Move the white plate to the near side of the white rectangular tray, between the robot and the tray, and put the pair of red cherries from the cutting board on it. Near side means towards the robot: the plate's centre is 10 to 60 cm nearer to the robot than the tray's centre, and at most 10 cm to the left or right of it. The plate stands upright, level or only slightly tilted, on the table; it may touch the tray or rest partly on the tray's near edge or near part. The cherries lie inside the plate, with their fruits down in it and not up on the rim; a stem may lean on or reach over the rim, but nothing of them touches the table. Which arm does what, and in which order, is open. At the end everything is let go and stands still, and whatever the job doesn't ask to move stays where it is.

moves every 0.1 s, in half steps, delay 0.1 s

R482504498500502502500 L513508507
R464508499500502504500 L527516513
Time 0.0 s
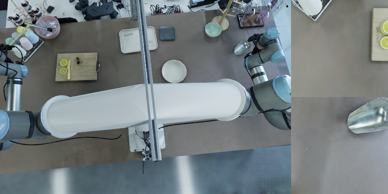C574 R688864420505600495593497536087 L281836389498600500600502506088

R428514495499506510492 L554532527500496500495
R398520494499506514492 L577544537500494500495
R360528491498510518484 L606560552500492498490
R332532490498512522484 L629574562500492498490
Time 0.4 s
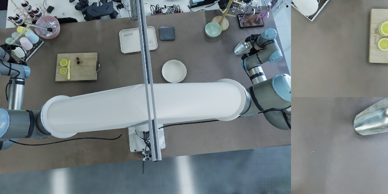C574 R681865420502600494594500534085 L286840391498600500600502507086

R310538488498514524480 L648584572500492498488
R294540487498514526483 L659592577500490498490
R287542484498514526480 L665596580500490498488
R283542484497514528483 L667598580500490498490
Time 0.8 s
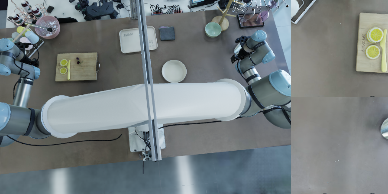C574 R659870419492600494595509528069 L303849400498600500599502511076

R281542483497516528480 L669600580500490498487
R281542483497516528484 L671600580500490498490
R281544483495516528480 L671602580500488498487
R281544483495516528483 L671602580500488498489
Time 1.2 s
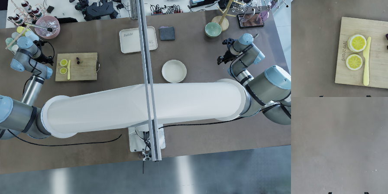C574 R633875417481598494595520522052 L323861409499600500599501515066

R283550484495516530482 L669602580500488498488
R287554484497516530485 L665604578500490498490
R301558483497514528490 L654600573500490500493
R317560485498514526494 L642596568500492500500
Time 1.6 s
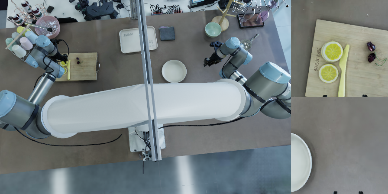C574 R607881416469595495594531515036 L342873419500600500598500520056

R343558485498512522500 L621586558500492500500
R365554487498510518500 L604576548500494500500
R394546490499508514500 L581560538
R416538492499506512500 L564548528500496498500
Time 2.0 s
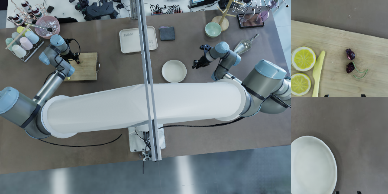C574 R588888414460592496591540510031 L358884426500600500597500523053

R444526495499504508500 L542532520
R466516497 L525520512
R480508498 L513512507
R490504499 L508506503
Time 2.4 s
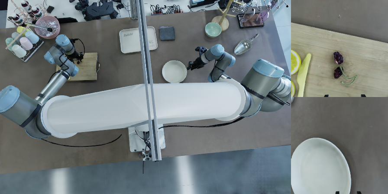C574 R580891413457590496590544508031 L363888429500600500597500524053

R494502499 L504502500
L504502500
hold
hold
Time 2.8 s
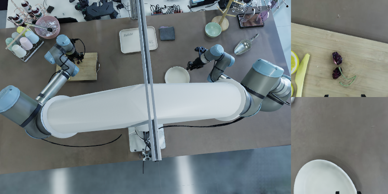C574 R579892413456590496589544508031 L364889429500600500597500525053

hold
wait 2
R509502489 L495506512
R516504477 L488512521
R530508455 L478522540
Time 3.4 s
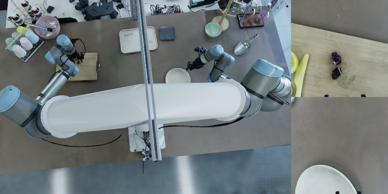C574 R579892413456590496589544508031 L364889430500600500597500525053

R540510435 L467530555500502500500
R545514424 L462538563
R546518418 L462544563500504500500
R530530433 L469552549
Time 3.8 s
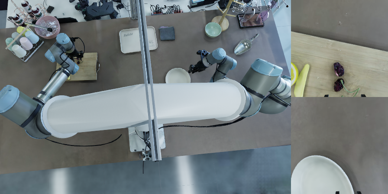C574 R583894406456590496589544508031 L361893435500600500597500524053

R513542447 L479556536
R497550466 L486552523
R486558479 L491548513
R483554488 L497534506
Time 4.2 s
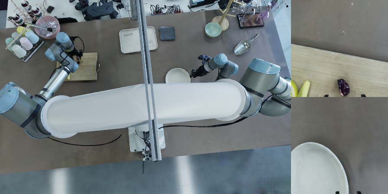C574 R586898399456590496589544508031 L358899440500600500597500523053

R478548494 L498522502
R484534497 L500512500
R490522499 L500506500
R494512499
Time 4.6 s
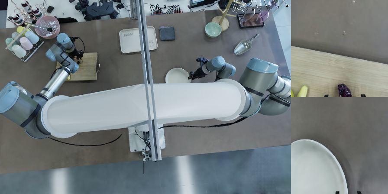C574 R583904398456590496589544508031 L358903441500600500597500523053

R498506500
hold
hold
hold
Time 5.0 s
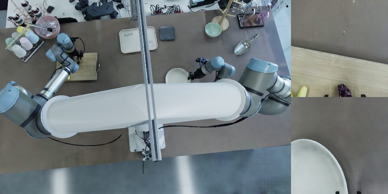C574 R583905398456590496589544508031 L358903441500600500597500523053

hold
R498500500500500500468 L500502500500500500460
R498502500500500500468 L500502500500500500460
R498502500500500500468 L500502500500500500460
hold
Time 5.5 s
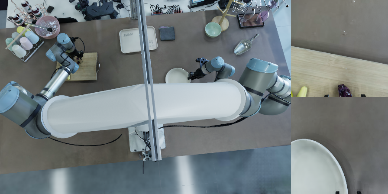C574 R583905398456590496589544508027 L358903441500600500597500523048

R500502500500500500478 L500502500500500500460
R500500500500500500491 L500500500500500500470
R500500500500500500495 L500500500500500500484
R500500500500500500495 L500500500500500500487
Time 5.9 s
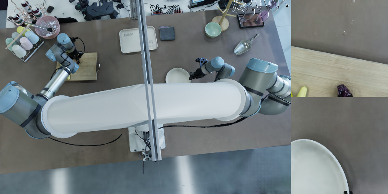C574 R583905398456590496589544508005 L358903441500600500597500523013

R500486500500500500495 L500486500500500500487
R500472500 L500472500500500500487
R498442502 L502442500
R496416502 L502416500
R492404503 L506404499
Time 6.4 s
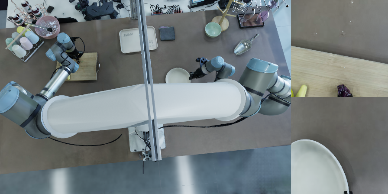C574 R583902398456590496589544508005 L358901441500600500597500523013

R486400505 L512400497
R484414504 L512414497
R484428504 L514428497
R488450503 L508450497
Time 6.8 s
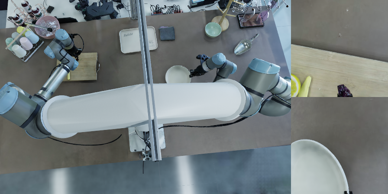C574 R581892399456590496589544508004 L360890440500600500597500523013

R494468503 L504468498
R496482502 L502482498
R500490502 L498490500
R500494500 L498494500
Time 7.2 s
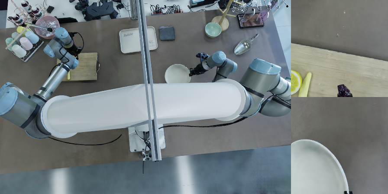C574 R580887399456590496589544508004 L361885440500600500597500523013

R500496500 L498496500
R500496500 L498496500
L498496500
L496496500
L496496500
hold
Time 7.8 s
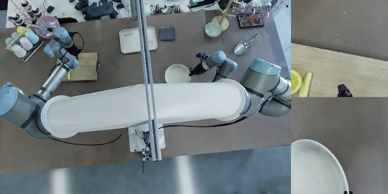C574 R580887399456590496589544508004 L361885440500600500597500523012

hold
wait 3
R483502506 L518502496
R464502515 L535502493
R431502528 L570504484
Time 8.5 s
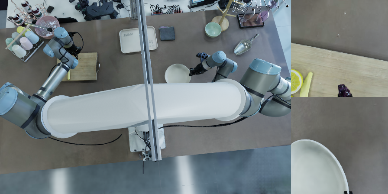C574 R579886399456590496589544508004 L361884440500600500597500523012

R402504539 L599504477
R365506552 L637504471
R337508563498500500495 L664504463
R315508571 L687504459
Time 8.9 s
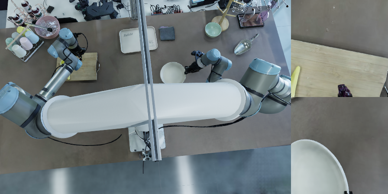C574 R569886404456590496589544508004 L371885438500600500597500523012

R302508576 L701504455
R294508579498500502495 L707504453
R290508581 L711504452
R288508580 L714504450
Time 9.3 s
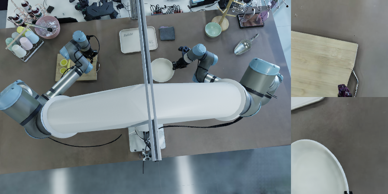C574 R546887413456590496589545508004 L394885433500600500597500523012

R288506580 L714504450
R304518572 L705504451
R321528566 L695504454
R369554548 L673504458
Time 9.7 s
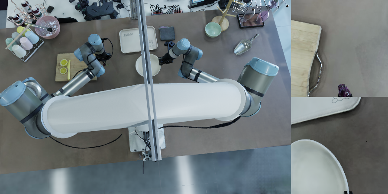C574 R521889423455589495589545508004 L419886427500600500597500523012

R411578532 L652502464
R446582517 L623502469
R471580507 L599504475
R484568502 L566504482
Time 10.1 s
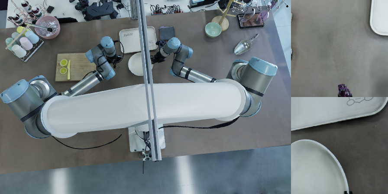C574 R509896428455589495589545508004 L437886423500600500597499523012

R492558499 L543504490
R494542497 L525504494
R496528498 L513502495
R496516498 L508502497
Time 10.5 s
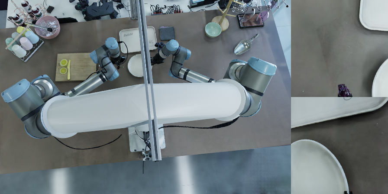C574 R508903428455589495589545508004 L443886422500600500597499523012

R496508498 L504502496
R496504498 L504502498
R498502498 L504502498
L504502498
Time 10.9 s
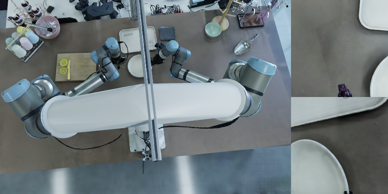C574 R508904428455589495589545508004 L444886421500600500597500523012

L504502498
L504502498
L504502498
L504502498
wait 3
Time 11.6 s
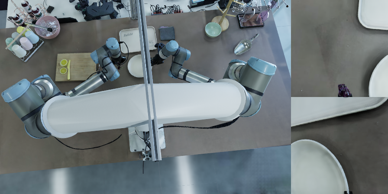C574 R507904428455589495589545508004 L444886421500600500597500523012

hold
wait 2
R500502500500500502527
R500502500500500502527
R500502500500500502527 L514500503
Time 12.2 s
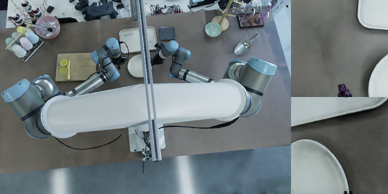C574 R507904428455589495589545508004 L444886421500600500597500523012

R500504500500500500527 L530502505
R508488501500500500520 L563504510
R516472501500500500506 L593508513
R532442503 L625510516
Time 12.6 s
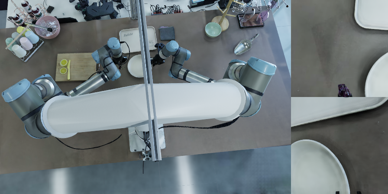C574 R507904427454589495589546508031 L448886422500600500597500523012

R547412508 L649512518
R583390512 L665512520
R613376513 L673512520
R635378515 L661528519
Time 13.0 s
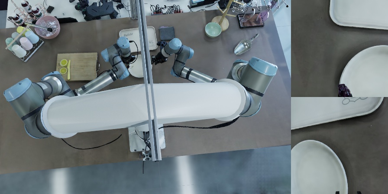C574 R513896428454589495588546508031 L464888424500600500597500523012

R647382516 L645544518
R639398513 L603566512
R627410512 L570584507
R604430510 L540584502
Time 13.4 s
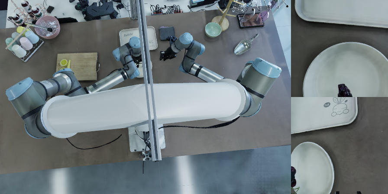C574 R529882430454589495588546508031 L481893426500600500597500523012

R582444508 L520578500
R556462505 L510564499
R534476505 L506554499
R520486504 L504538500
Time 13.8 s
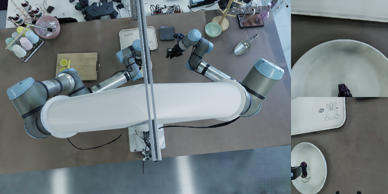C574 R540875430454589495588546508031 L484902427500600500597500523012

R510492503 L502524500
R506494503 L502512500
R504496502 L502506498
R504496502
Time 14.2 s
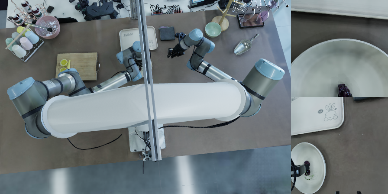C574 R541874431454589495588546508031 L484906427500600500597500523012

hold
hold
hold
hold
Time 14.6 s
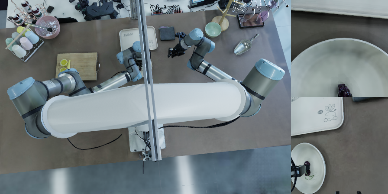C574 R542874431454589495589546508031 L485906427500600500597500523012

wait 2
L500500502500500500532
L500502502500500500532
L500502502500500500532
L500500500500500500532
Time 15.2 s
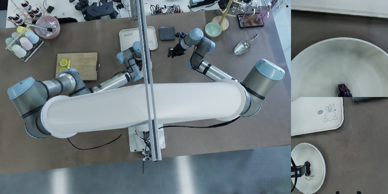C574 R542873431454589495589546508031 L485906427500600500597500523014

L500486500500500500527
L500474500500500500513
L500446500
L498424502
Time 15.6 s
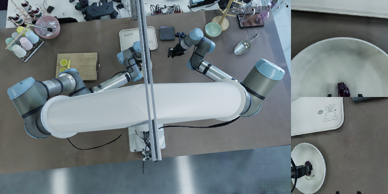C574 R542873431454589495588546508031 L485905426500600500597500523044

L483398506
L471378509
L453376514
L436380518
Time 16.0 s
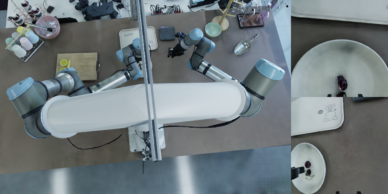C574 R541874431454589495589546508031 L485894427500600500597500523044

L430398522
L428414521
L438434518
L448448515
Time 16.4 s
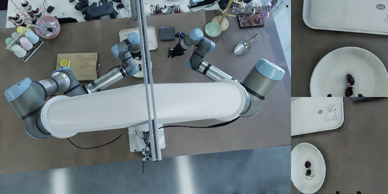C574 R541874431454589495589546508031 L477881429500600500597500523044

L463466511
L475478508
L484488504
L490494503
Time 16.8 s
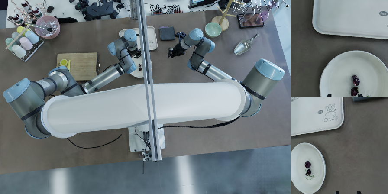C574 R541874431454589495589546508031 L473876430500600500597500523044

L492496503
L496500502
hold
hold
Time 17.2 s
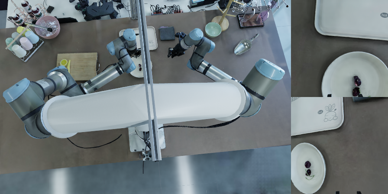C574 R541874431454589495589546508031 L472876430500600500597500523044

hold
hold
hold
hold
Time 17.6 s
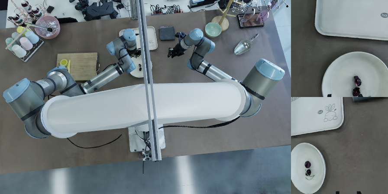C574 R542874431454589495589546508031 L472876430500600500597500523044

hold
hold
hold
hold
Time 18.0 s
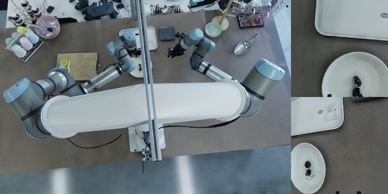C574 R542874431454589495589546508031 L472876431500600500597500523044

hold
hold
hold
hold
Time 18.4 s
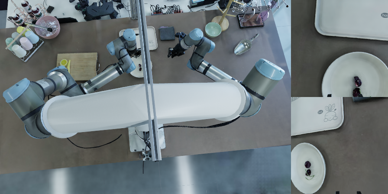C574 R542874431454589495589546508031 L472876431500600500597500523044

done
